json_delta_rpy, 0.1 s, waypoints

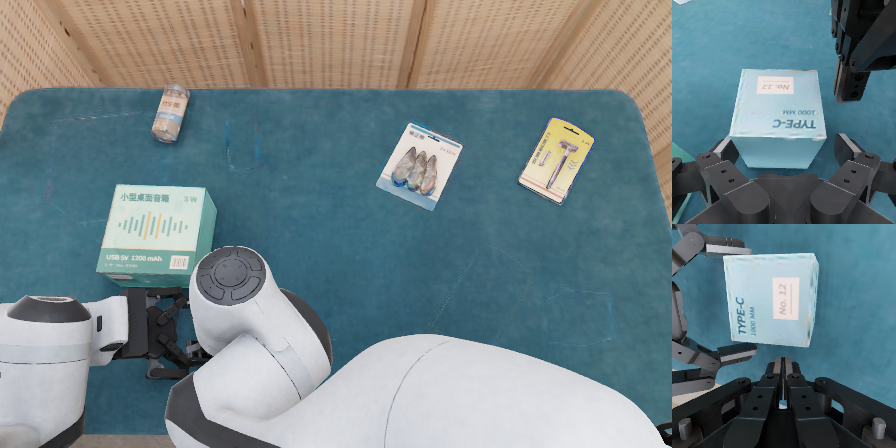R 307 174 92, -15 17 -97, 27 -94 -21, 1. L 344 232 57, 19 -71 -68, -96 -28 3, 85. Camera 243 8 859, 37 2 -93, 8 -100 1

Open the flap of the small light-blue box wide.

{"right": {"position": {"x": 2.4, "y": 4.4, "z": -1.5}, "rotation": {"roll": -0.4, "pitch": 0.4, "yaw": -0.3}, "grip": 0.00}, "left": {"position": {"x": 10.6, "y": -7.3, "z": -11.8}, "rotation": {"roll": 1.0, "pitch": -1.3, "yaw": -1.0}}}
